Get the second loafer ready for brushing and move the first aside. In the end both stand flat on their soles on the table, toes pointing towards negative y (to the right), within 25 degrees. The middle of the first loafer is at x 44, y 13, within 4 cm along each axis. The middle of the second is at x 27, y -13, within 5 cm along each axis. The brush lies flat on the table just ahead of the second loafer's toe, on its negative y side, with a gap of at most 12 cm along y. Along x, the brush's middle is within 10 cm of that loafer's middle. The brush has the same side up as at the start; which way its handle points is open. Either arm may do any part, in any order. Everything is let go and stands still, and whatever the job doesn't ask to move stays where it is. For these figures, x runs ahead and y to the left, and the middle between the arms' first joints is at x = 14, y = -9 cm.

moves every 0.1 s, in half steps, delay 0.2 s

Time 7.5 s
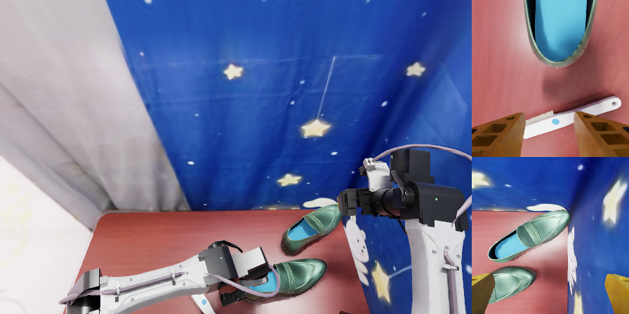C550 R581645331501587549600497504094 L493693291504599510528509404040

L554486532502494496500
L563480540502492496500
L576484548502490496500
L566510549502486496500
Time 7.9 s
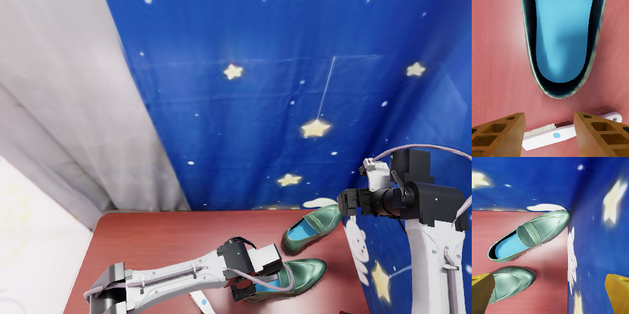C550 R581645331501587549600497504094 L503694295503599510528509404040

L556528550502486496500
L547536545502486498500
L536538538502488496500
L521534530501488494500
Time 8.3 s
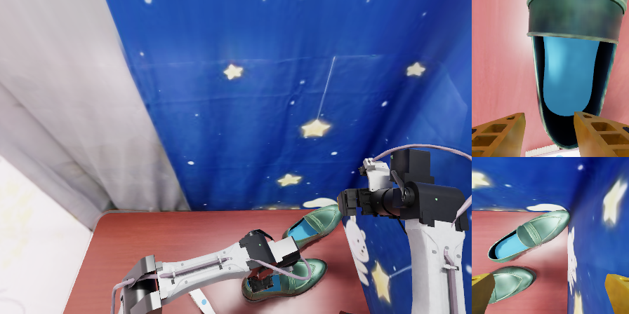C550 R581645331501587549600497504094 L513700301502599510530509405040

L509526525501490494500
L498526518500490498500
L492528515498490500500
L493526513498492500500
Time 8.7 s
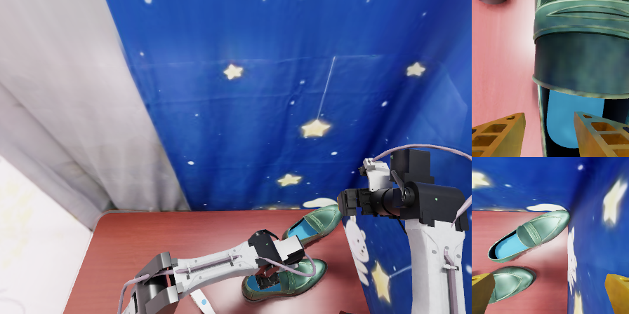C550 R581645331501587549600497504094 L517706304505599512532510406040

L493522513498492500500
L493520513498492502500
L493520513498492502500
L494522515498492500500
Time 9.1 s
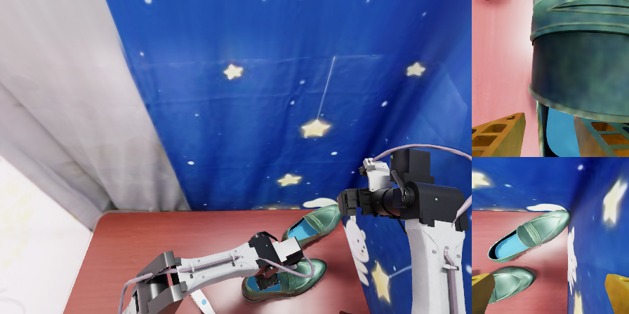C550 R581645331501587549600497504094 L517709304504599512532510406040

L494518515498492500500
L491512513498492500500
L493508511498492500500
L495504511498492500500
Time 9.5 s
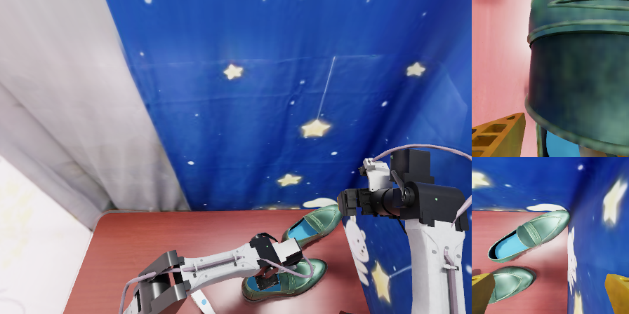C550 R581645331501587549600497504094 L517712304504599512532510406040

L495502511498492500500
L495502511498492500500
L495500511498492500500
L497500508500494500500
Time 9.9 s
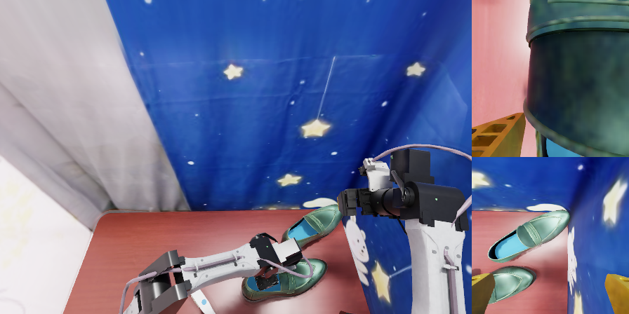C550 R581645331501587549600497504094 L517713305504599511533510406040

L499498506
hold
hold
L502498500500500498460
